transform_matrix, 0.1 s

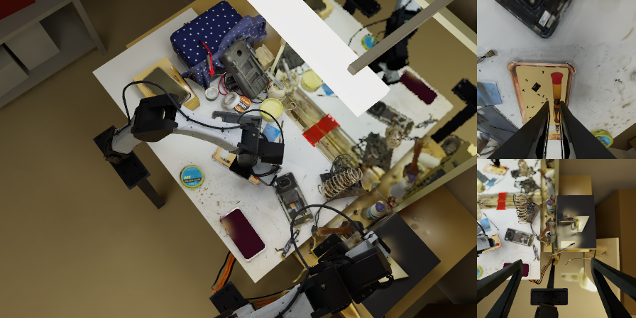R 276 -351 315, 48 0 -88, 2 -100 1, 98. L 285 29 32, 1 -1 -100, -93 -37 -1, 17. Camera 22 -255 1338, 19 24 -95, 79 -62 0
right matrix: 0.876 0.018 0.482 0.276 0.020 -1.000 0.002 -0.351 0.482 0.008 -0.876 0.315; gripper: 0.098
left matrix: 0.366 -0.931 0.012 0.285 -0.931 -0.366 -0.005 0.029 0.009 -0.009 -1.000 0.032; gripper: 0.017

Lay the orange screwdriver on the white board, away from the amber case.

left matrix: 0.382 -0.924 -0.002 0.279 -0.924 -0.382 0.016 0.036 -0.016 -0.004 -1.000 0.019
